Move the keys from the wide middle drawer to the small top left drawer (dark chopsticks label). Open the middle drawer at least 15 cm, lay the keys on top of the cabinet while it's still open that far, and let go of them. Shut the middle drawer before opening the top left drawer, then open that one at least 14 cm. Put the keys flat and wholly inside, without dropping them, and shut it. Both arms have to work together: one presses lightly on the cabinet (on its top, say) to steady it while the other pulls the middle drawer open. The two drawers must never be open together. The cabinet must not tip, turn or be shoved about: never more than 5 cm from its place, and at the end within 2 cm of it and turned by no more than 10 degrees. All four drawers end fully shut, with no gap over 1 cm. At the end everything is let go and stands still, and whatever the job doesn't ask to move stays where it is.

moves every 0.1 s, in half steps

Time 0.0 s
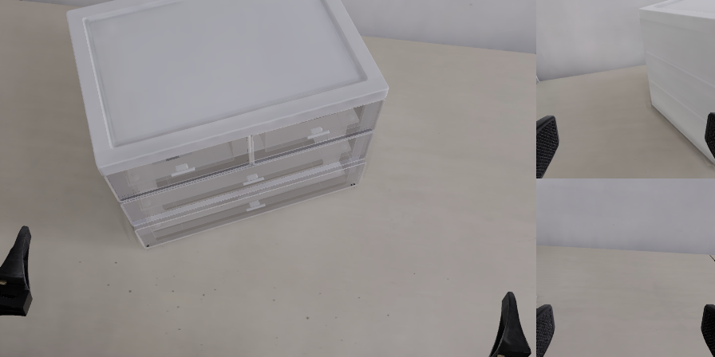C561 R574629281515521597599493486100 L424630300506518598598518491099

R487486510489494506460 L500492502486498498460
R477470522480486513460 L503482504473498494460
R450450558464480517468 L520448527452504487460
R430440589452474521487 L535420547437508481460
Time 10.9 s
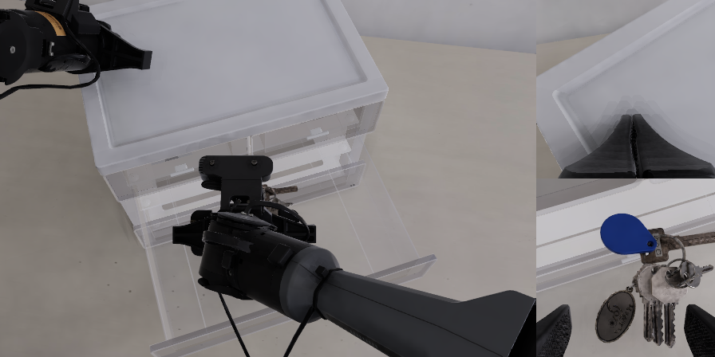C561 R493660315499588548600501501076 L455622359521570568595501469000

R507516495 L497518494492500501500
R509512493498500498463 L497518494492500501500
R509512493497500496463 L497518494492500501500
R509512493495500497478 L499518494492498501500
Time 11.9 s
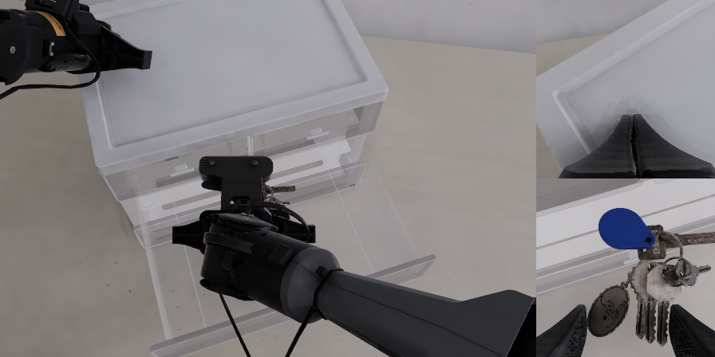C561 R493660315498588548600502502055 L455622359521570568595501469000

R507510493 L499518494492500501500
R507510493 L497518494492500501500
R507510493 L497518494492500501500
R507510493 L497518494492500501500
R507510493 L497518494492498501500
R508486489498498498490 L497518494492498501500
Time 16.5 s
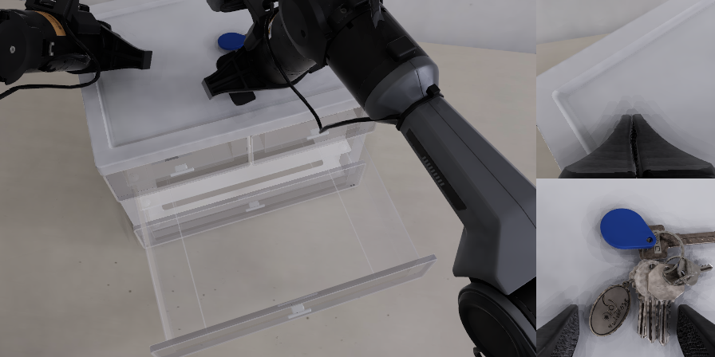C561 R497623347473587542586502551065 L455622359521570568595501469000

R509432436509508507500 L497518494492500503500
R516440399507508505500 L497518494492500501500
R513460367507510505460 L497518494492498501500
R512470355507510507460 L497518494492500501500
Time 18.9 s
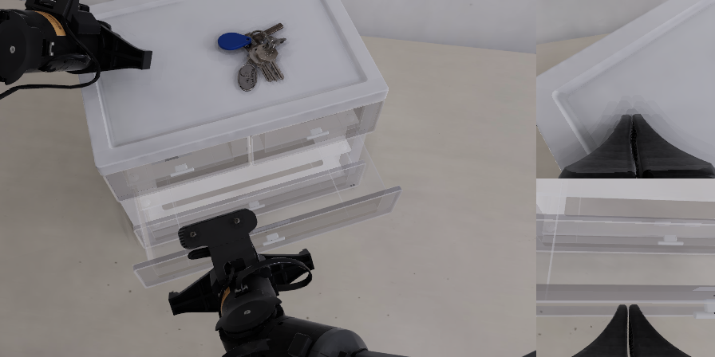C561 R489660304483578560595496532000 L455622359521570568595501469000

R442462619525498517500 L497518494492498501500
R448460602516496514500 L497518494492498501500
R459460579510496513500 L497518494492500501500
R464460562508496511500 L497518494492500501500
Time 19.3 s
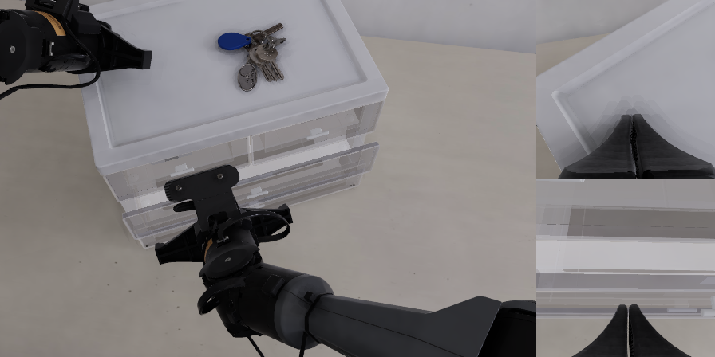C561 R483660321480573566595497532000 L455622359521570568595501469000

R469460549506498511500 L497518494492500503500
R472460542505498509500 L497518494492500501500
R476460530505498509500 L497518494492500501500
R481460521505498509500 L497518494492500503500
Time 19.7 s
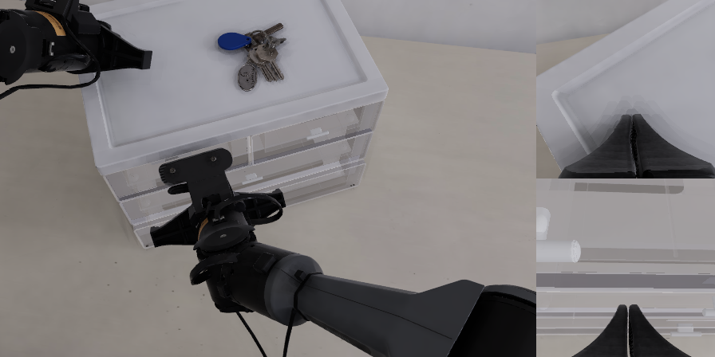C561 R481660325481573566595497532000 L455622359521570568595501469000

R484460516507498509500 L497518494492500501500
R484458516508498511500 L497518494492498501500
R490456489502498512500 L497518494492500501500
R497454462498498512500 L497518492492500501500
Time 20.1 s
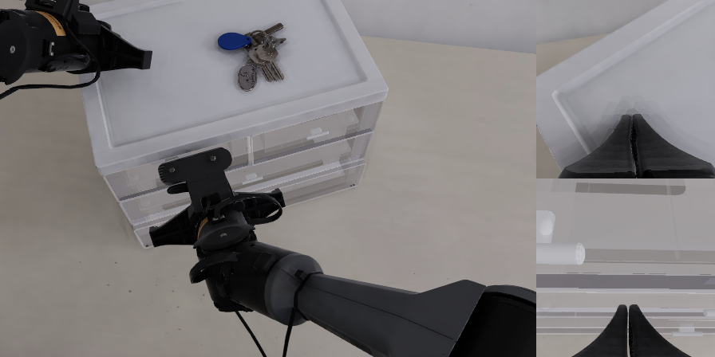C561 R481660325480573565595497532000 L455622359521570568595501469000

R495438448492498511540 L497518494492500503500
R492430443487498508540 L497518494492498501500
R478410457485498506536 L497518492492498501500
R472392476485500506515 L497518494492500501500
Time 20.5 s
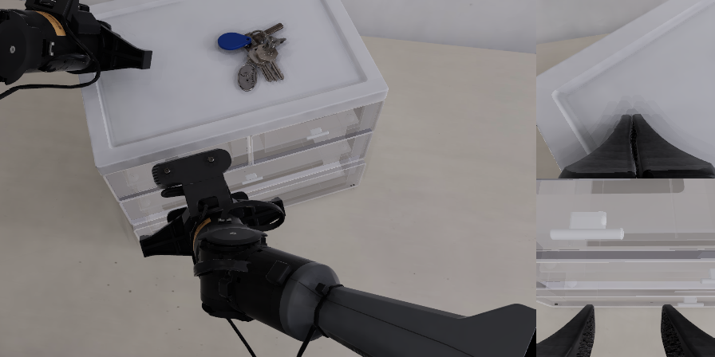C561 R479651318477578559595503532045 L455622359521570568595501469000

R474398488489500506500 L499518494492500501500
R480416491491498505500 L497518494492500503500
R491446493 L497518494492500501500
R493462495 L497518494492500501500
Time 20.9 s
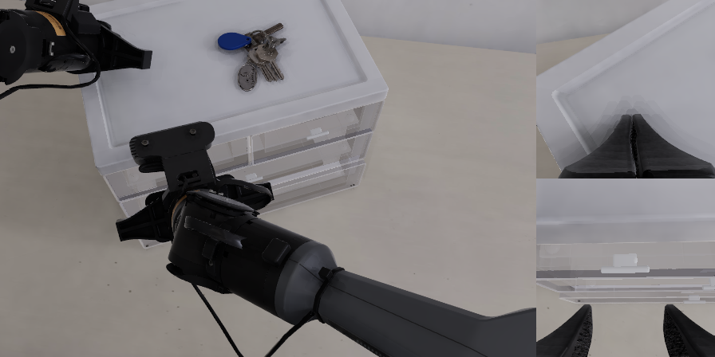C561 R477643316477581554595505532047 L455622359521570568595501469000

R495468497 L497518492492500503500
R496468499505500505500 L497516494492500501500
R496468501505500505500 L497518494492500501500
R496470501505500505500 L497518494492500503500
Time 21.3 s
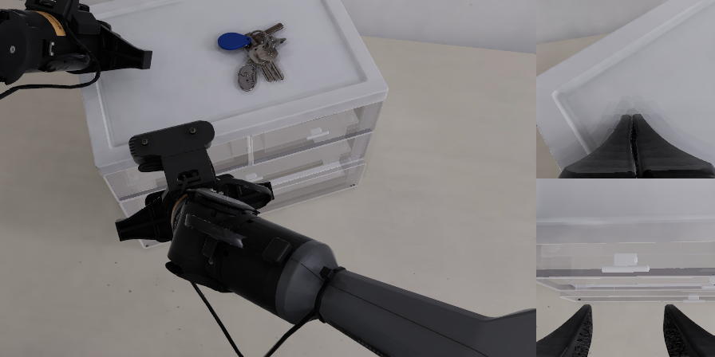C561 R477642316477581553595506532047 L455622359521570568595501469000

R498474500505500505500 L497518494492500501500
R498482500 L497518494492498501500
R498490500 L497518494492500501500
L497518494492500501500
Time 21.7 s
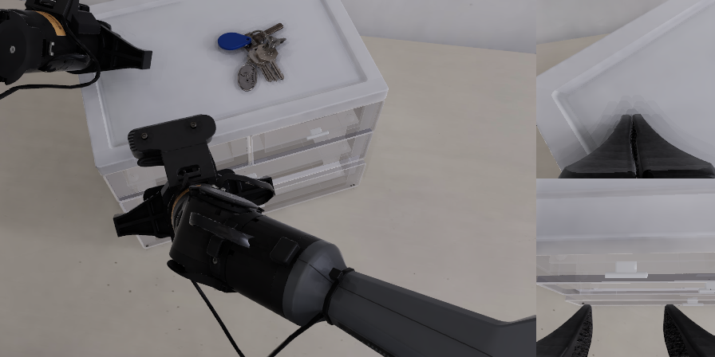C561 R476639316476580555594507532047 L455622359521570568595501469000

L497518492492500503500
L497518494492500501500
R494498515 L497518494492498501500
R488498530 L497518494492500501500
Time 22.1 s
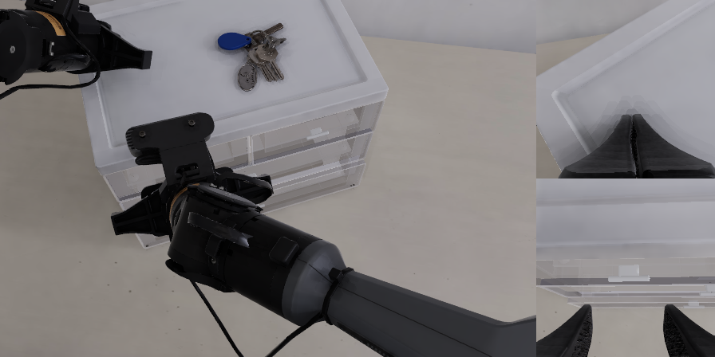C561 R475637317475579555594507532047 L455622359521570568595501469000

R487502538 L497516494492500501500
R491514538 L497518494492500503500
R499520524495502495500 L497518494492500501500
R504520512495502495500 L497518492492498501500
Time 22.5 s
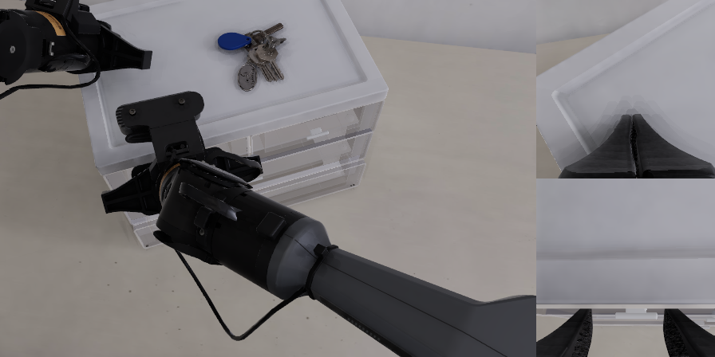C561 R473636322474579556594508533047 L455622359521570568595501469000

R505518503495502497475 L497518494492500501500
R505516503495502497475 L497518494492500501500
R502516502496500499488 L497518492492500503500
R498514500496500499494 L497518492492498501500
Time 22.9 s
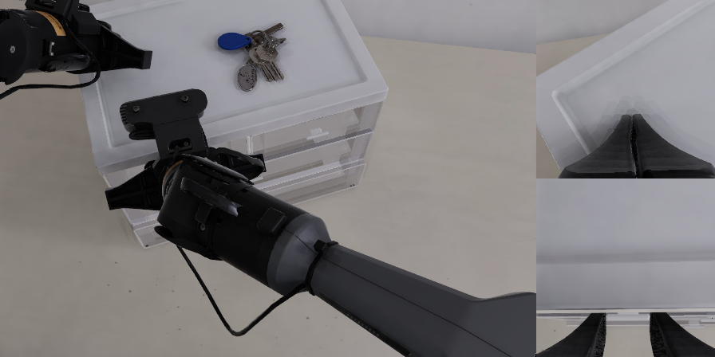C561 R474637323476579556595507531028 L455622359521570568595501469000

R498514498496500499494 L497518494492498501500
R498512498498500498494 L497518494492500501500
R506512475498500500504 L497518492492500501500
R515512451 L497518492492500503500
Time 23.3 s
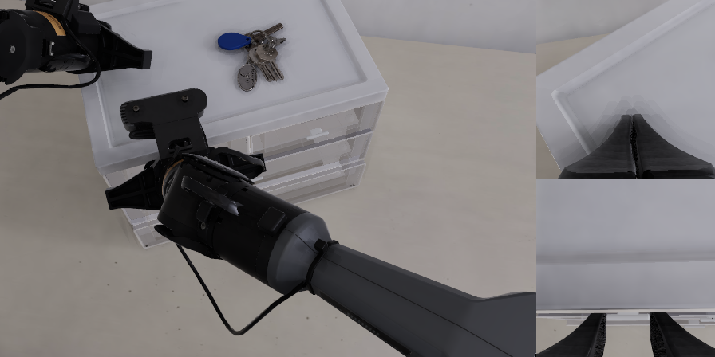C561 R474637323476579556595507531028 L455622359521570568595501469000

R525514420 L497518494492500501500
R532512398 L497518494492500501500
R535512390 L497518492492500503500
R536512388 L497518492492500501500
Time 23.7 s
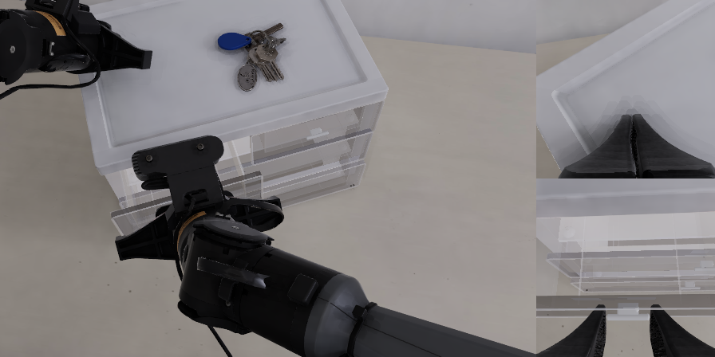C561 R478637310475579556595507532028 L455622359521570568595501469000

R536512386 L497518494492500501500
R536512386 L497518492492500503500
R534510396 L497518494492500501500
R531510405 L497518494492498501500
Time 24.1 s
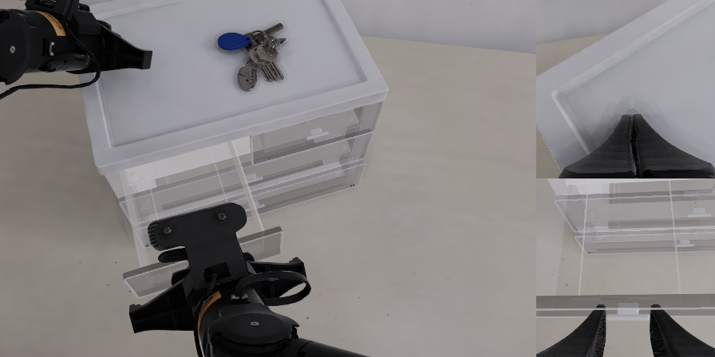C561 R484637293475579556595507532028 L455622359521570568595501469000

R524510426 L497518492492500501500
R518510443 L497518492492500501500
R513510464 L497518492492500503500
R509508477 L497518492492498501500
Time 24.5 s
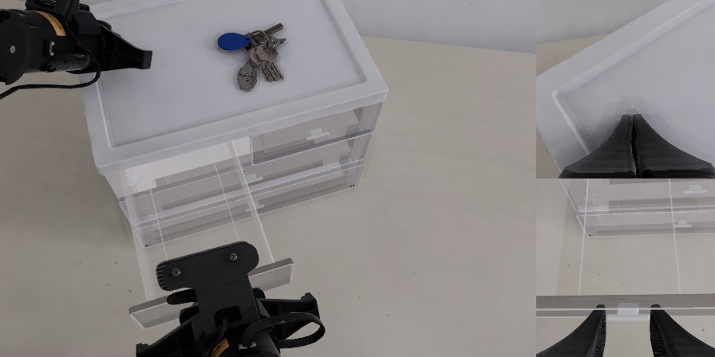C561 R486637284475579556595507531028 L455622359521570568595501469000

R506508485 L497518492492498501500
R506508487 L497518492492500501500
R506508487 L497518492492500501500
R506508487 L497518494492500503500
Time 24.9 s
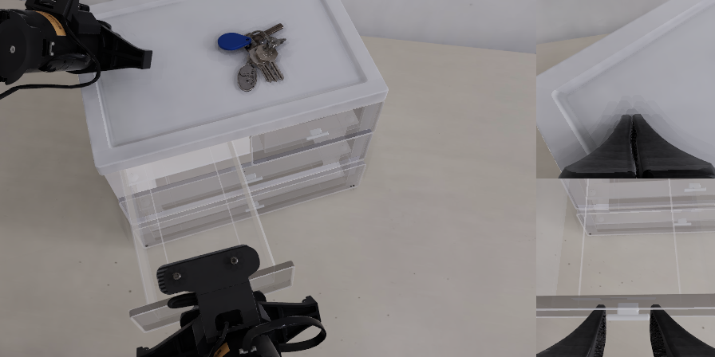C561 R487637283475579556595507531028 L455622359521570568595500470000

R505508491 L497518492492500503500
R503508493 L497518492492500501500
R503508495 L497518492492500503500
R503508495 L497518492492500503500
R503508495498500498520 L497518492492500501500
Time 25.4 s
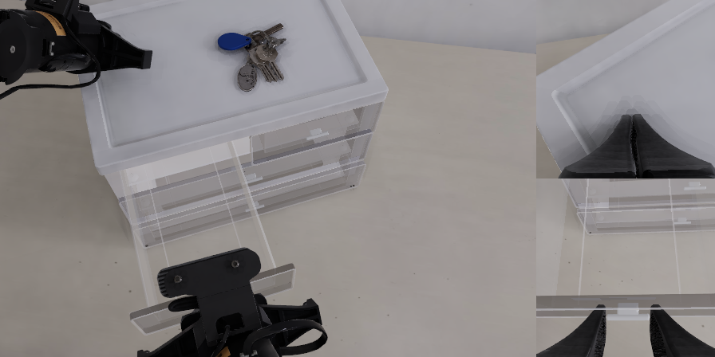C561 R487637283476579556595507531032 L455622359521570568595500470000

R503508495498500498520 L497518492492500501500
R502504500500500498511 L497518492492500503500
R499496506 L497518492492500501500
R499494506 L497518492492500501500
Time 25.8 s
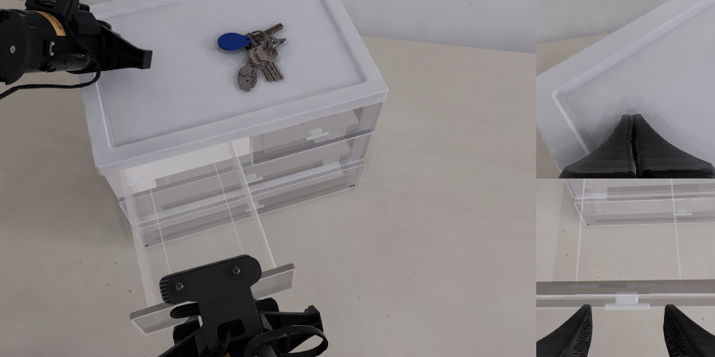C561 R487639281476580555595506531047 L455622359521570568595500469000

R499494506 L497518492492500503500
R500470500507494509500 L497518492492500503500
R501446492514488516500 L497518494492500501500
R501410492513476533500 L497518492492500501500
R497386494509464545500 L497518492492500503500
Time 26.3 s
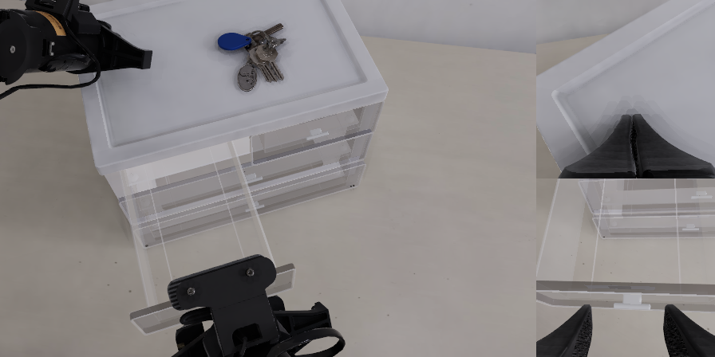C561 R487630280463574556591515539047 L455622359521570568595500469000

R500396516499466533529 L497518492492500501500
R503416534492472513529 L497518492492500501500
R510448571491486491515 L497518492492500503500
R515466603493494481500 L497518492492500501500
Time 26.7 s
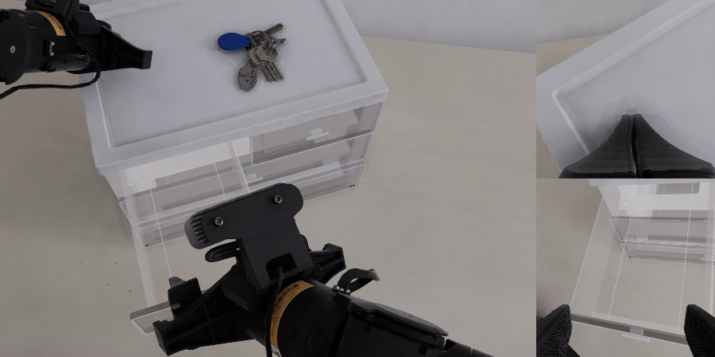C561 R488617289451573548584524549076 L455622359521570568595501469000

R523486632494500475500 L497518492492500501500
R527498646494500473500 L497518494492500503500
R528500650496500474500 L497518492492500501500
R528498650497498476500 L497518492492498501500
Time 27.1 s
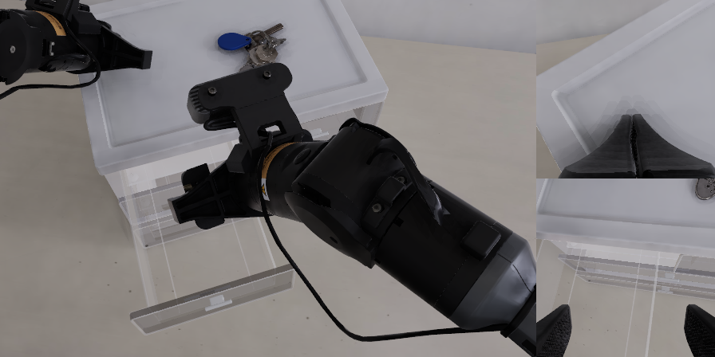C561 R491617314464581547588513546076 L455622359521570568595501469000

R527496646497498480500 L497518492492500503500
R526496640495498482500 L497518492492500501500
R521496616495500482500 L497518492492500501500
R520496596496500484500 L497518492492500503500
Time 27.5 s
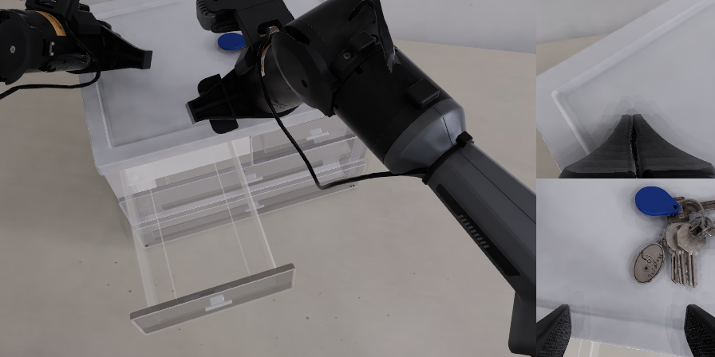C561 R495618338473585545589505545076 L455622359521570568595501469000

R513496565496498488500 L497518492492500501500
R513494547499498492500 L497518492492500501500
R509492523 L497518492492500503500
R505492509 L497518492492498501500
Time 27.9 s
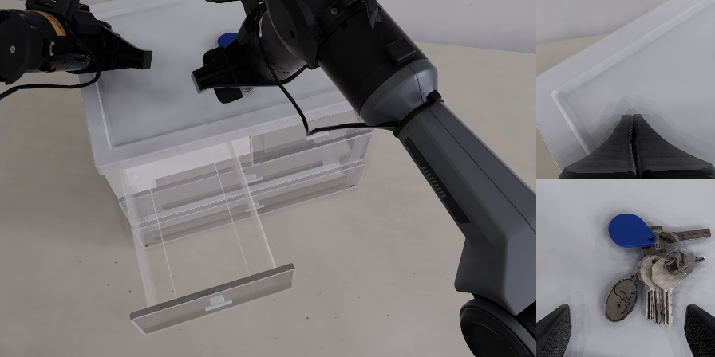C561 R496618345476586544589501545076 L455622359521570568595501469000

R504490501 L497518494492498501500
R502490500 L497518494492500501500
R502492500 L497518492492500501500
R502492500 L497518492492500503500
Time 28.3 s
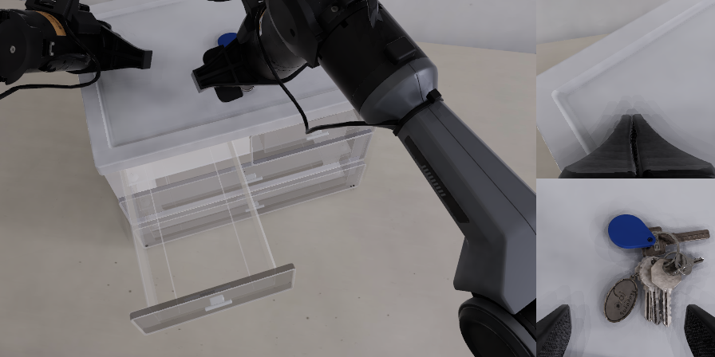C561 R496618345476587544589501546076 L455622359521570568595500469000

R504492499 L497518492492500501500
R502494500 L497518492492500501500
R500496500 L497518492492500503500
L497518492492500501500
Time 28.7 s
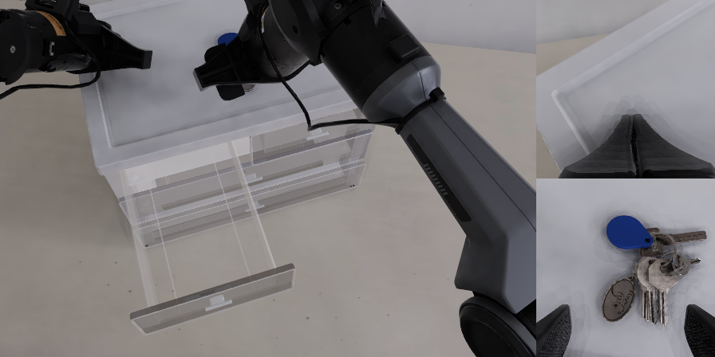C561 R496618345476586544589501546076 L455622359521570568595500469000

L497518494492500501500
L497518494492500503500
L497518492492500501500
R503514508 L497518492492500501500
R505530518 L497518492492500503500
R505538518 L497518492492498501500
R500542516 L497518492492498501500
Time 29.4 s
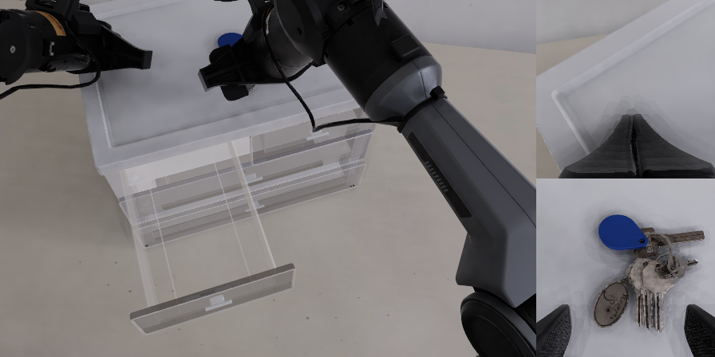C561 R497620347476586544589501546076 L455622359521570568595501469000

R497540510 L497518492492500501500
R497534507 L497518492492500501500
R497524505 L497518492492500503500
R499514504 L497518492492500503500
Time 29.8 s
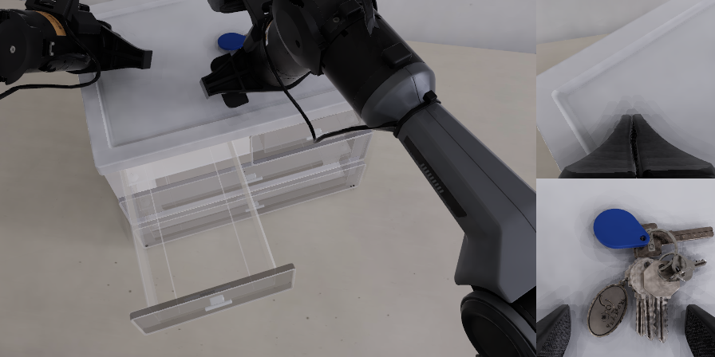C561 R497624348476586545589501546076 L455622359521570568595500470000

R500512502500498500463 L497518492492500501500
R500514500500498500463 L497518492492500501500
R502514500498500500478 L497518492492500503500
R502514500498500498485 L497518492492500503500
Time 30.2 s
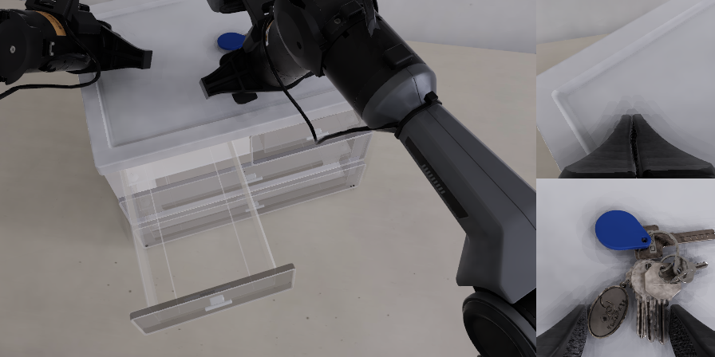C561 R497624348475586545588501547054 L455622359521570568595500470000

R502512500498500498485 L497518492492500501500
R502512500498500498485 L497518492492500503500
R502512500 L497518492492500503500
R502512500 L497518492492500501500
R502510500 L497518492492500501500
R502510500 L497518492492500503500
R502510500 L497518492492500503500
R502510500 L497518494492500501500
R502510500 L497518492492500503500
R502510500 L497518492492500503500
R502484500500500500490 L497518492492500501500
R502458500502498502490 L497518492492500501500
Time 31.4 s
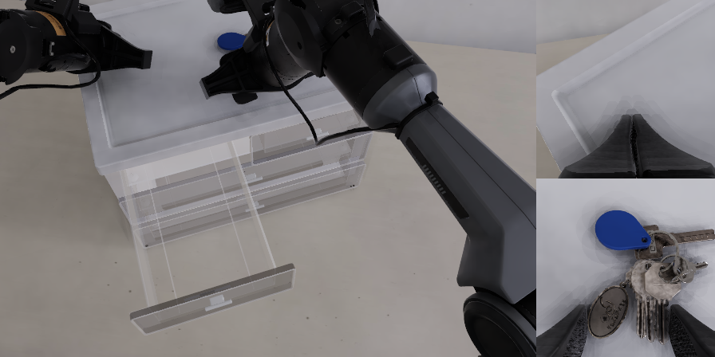C561 R497624348475586545588501547054 L455622359521570568595500470000

R499442494505498503490 L497518492492500503500
R496426488511498506490 L497518492492500503500
R480428460511496508490 L497518492492500501500
R468432430511496508490 L497518492492500503500
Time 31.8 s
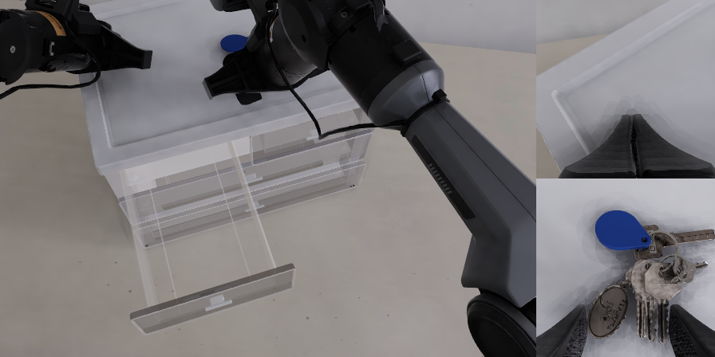C561 R498622344476587542588501548054 L455622359521570568595500470000

R452442392509494507490 L497518494492500503500
R439450369509494507490 L497518492492500501500
R435452360509494509490 L497518492492500501500
R437454357511496508490 L497518492492500503500
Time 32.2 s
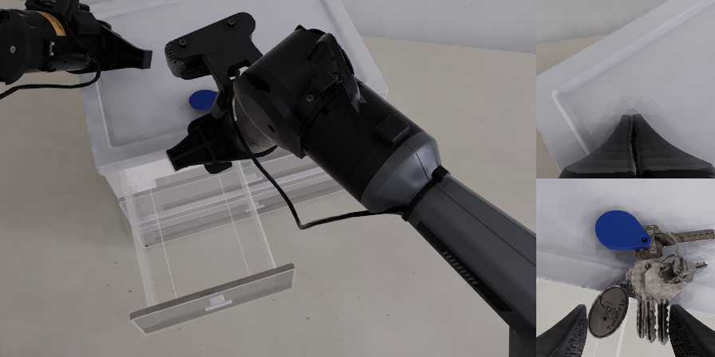C561 R490621325476589540586501551054 L455622359521570568595500470000

R443454369512496510490 L497518492492500503500
R446454378510496511490 L497518492492500501500
R454462404508498513490 L497518492492500503500
R463470423508498513490 L497518492492500503500
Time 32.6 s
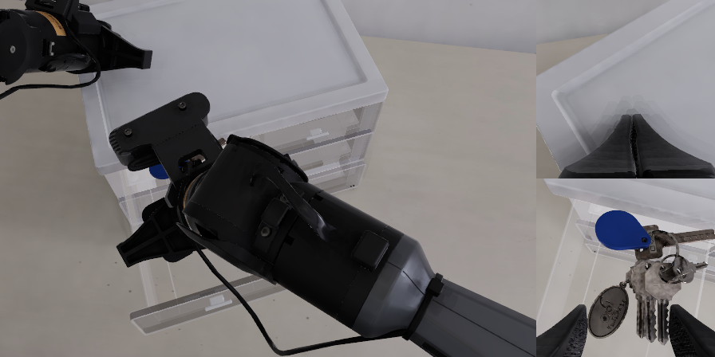C561 R482621303475588539584501554054 L455622359521570568595500470000

R477496453508500511490 L497518492492500501500
R483518478510498511490 L497518492492500501500
R484532500511500508490 L497518492492500503500
R481538511511500508490 L497518492492500503500
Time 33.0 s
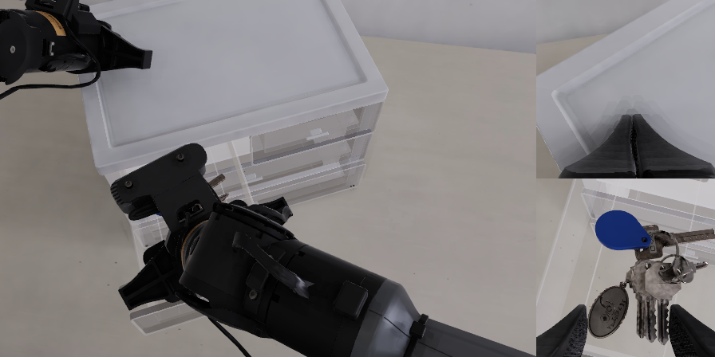C561 R481631296476589539585499553054 L455622359521570568595500470000

R475534526512500510490 L497518492492500501500
R471534537510498511490 L497518492492500503500
R469524541510498511490 L497518492492500503500
R473520540507498509490 L497518492492500501500
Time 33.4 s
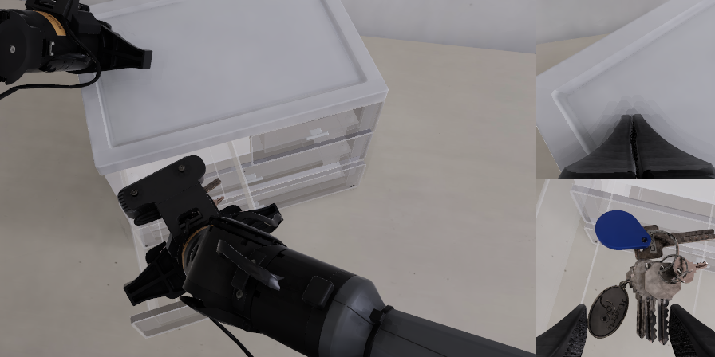C561 R479639300474588541585500553054 L455622359521570568595500470000

R480512529507498507490 L497518492492500501500
R481500523507498507490 L497518492492500503500
R486498512505498505490 L497518492492500503500
R489496508 L497518492492500501500
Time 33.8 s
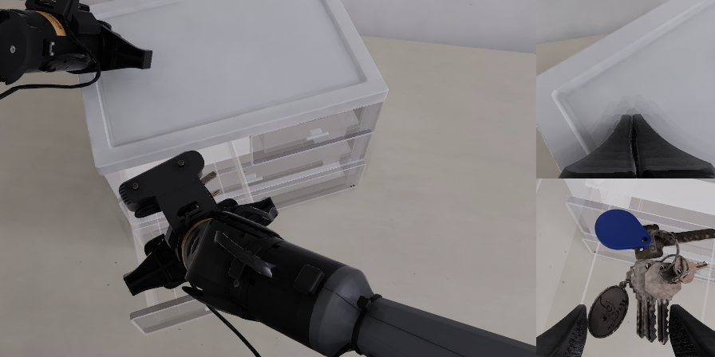C561 R478642304472586542584501553054 L455622359521570568595500470000

R493496505 L497518492492500503500
R492496503 L497518492492500503500
R492498503 L497518492492500501500
R492496503 L497518492492500501500
R492496503 L497518492492500503500
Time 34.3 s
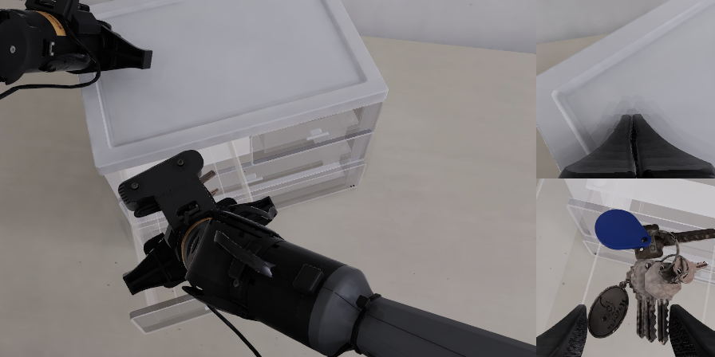C561 R477642304472586543584501554054 L455622359521570568595500470000

R494498501 L497518492492500503500
R496498501 L497518492492500501500
R496498501 L497518492492500503500
R496498501 L497518492492500503500
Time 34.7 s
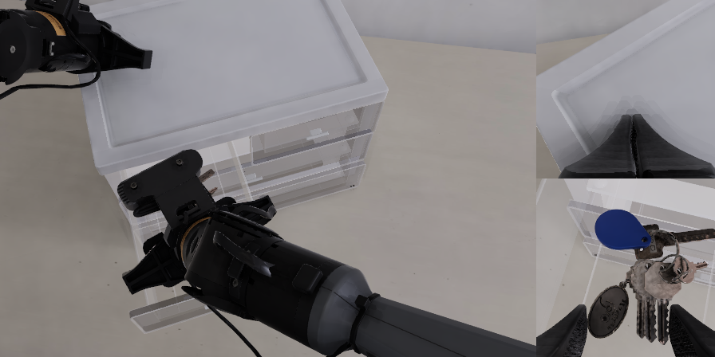C561 R477642304471586543584501554054 L455622359521570568595500470000

L497518492492500501500
L497518492492500501500
L497518492492500503500
L497518492492500503500
R500498500500502500514 L497518492492500501500
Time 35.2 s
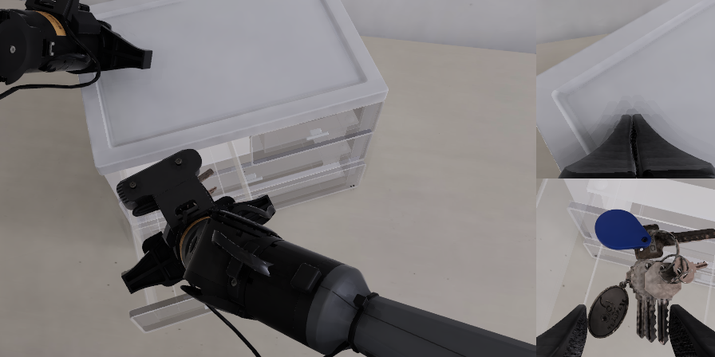C561 R477642304471586543584501554056 L455622359521570568595500470000

R500498500500502500511 L497518492492500503500
R502498500500500500506 L497518494492500503500
L497518492492500501500
L497518492492500501500
L497518492492500503500
R502470498502500500500 L497518492492500503500
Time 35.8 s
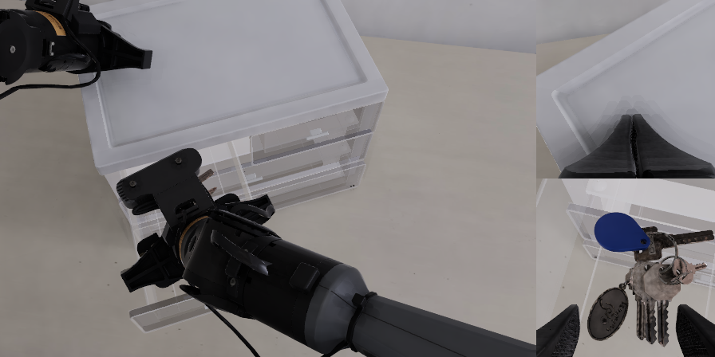C561 R477642305471585543585501553064 L455622359521570568595500470000

R502442498504502501500 L497518492492500501500
R501406496507500505500 L497518492492500503500
R499376494508498511500 L497518492492500503500
R506380485508496513460 L497518492492500501500
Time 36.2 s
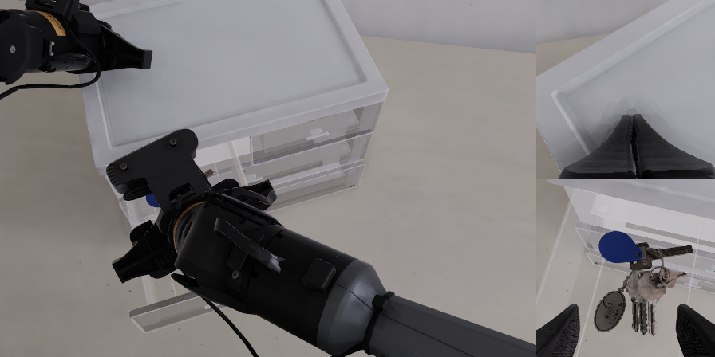C561 R477631304471584545585500553057 L455622359521570568595500470000

R515400476506496513460 L497518492492500501500
R539438448506496513460 L497518492492500503500
R560462425506496515471 L497518492492500503500
R574482409508496515484 L497518492492500501500
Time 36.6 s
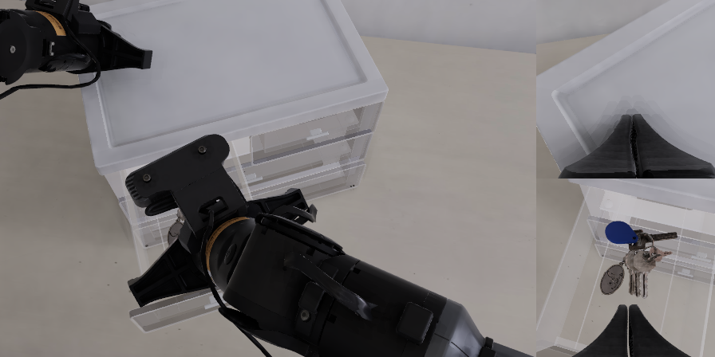C561 R485623295466582546583503555000 L455622359521570568595500470000

R576484408510498517500 L497518492492500503500
R564494426512502514500 L497518492492500503500
R552502442514504512500 L497518492492500501500
R530532467513506508500 L497518492492500501500
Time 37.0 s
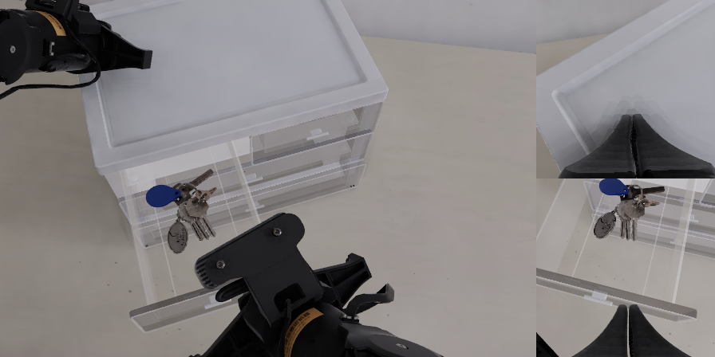C561 R496625282464578551584503555000 L455622359521570568595500470000

R514558484513506508500 L497518492492500503500
R500564500511504508500 L497518492492500503500
R493560507511504508500 L497518492492500501500
R482536527509502507500 L497518492492500503500
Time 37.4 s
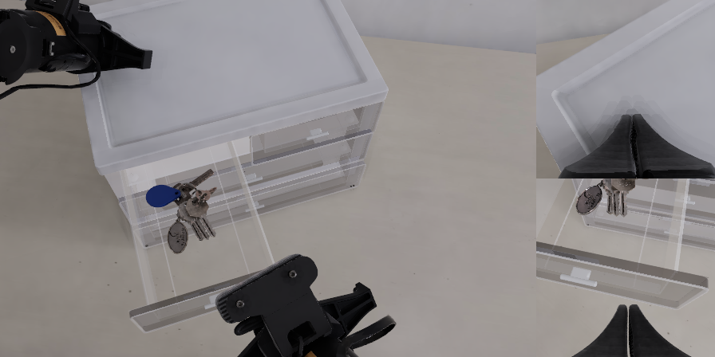C561 R498636282465575557585501552000 L455622359521570568595500470000

R476518544505502507500 L497518492492500503500
R471502565505500505500 L497518492492500501500
R469492581505500505500 L497518492492500501500
R460486601507498505500 L497518492492500503500
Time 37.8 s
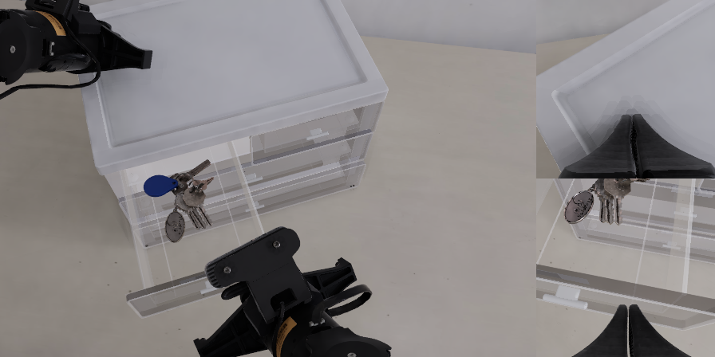C561 R494640292465574558586501550000 L455622359521570568595500470000

R456484615509498505500 L497518492492500503500
R453484620509498505500 L497518492492500501500
R453484622509498507500 L497518492492500503500
R459484607507498505500 L497518492492500503500
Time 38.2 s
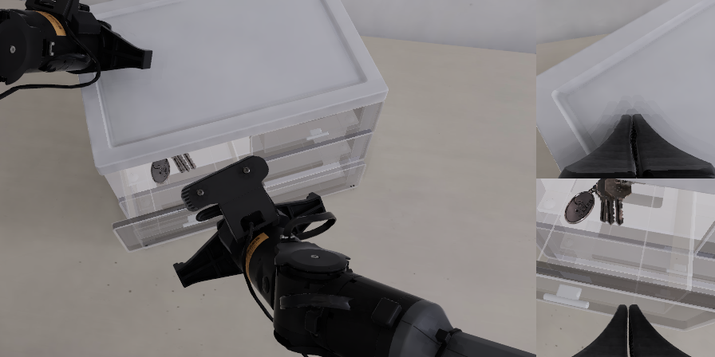C561 R488640309466572560586499550000 L455622359521570568595500470000

R465482592505498505500 L497518492492500501500
R471482569503498506500 L497518492492500501500
R477482552503498506500 L497518492492500503500
R480482541503498506500 L497518492492500503500
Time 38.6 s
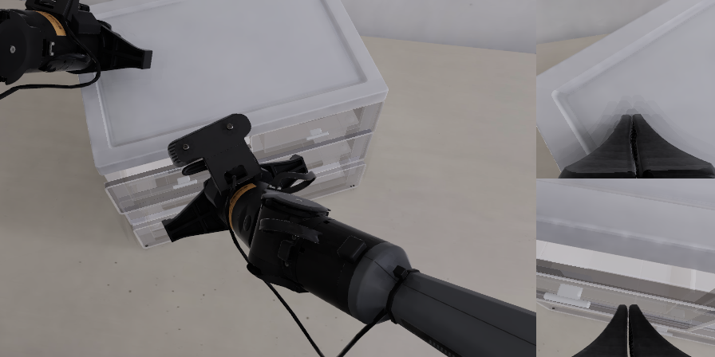C561 R484640321466572560586499550000 L455622359521570568595500470000

R483482537505498505500 L497518492492500501500
R488480526505500505500 L497518492492500503500
R490480518505500505500 L497518492492500503500
R492480511503500506500 L497518492492500501500
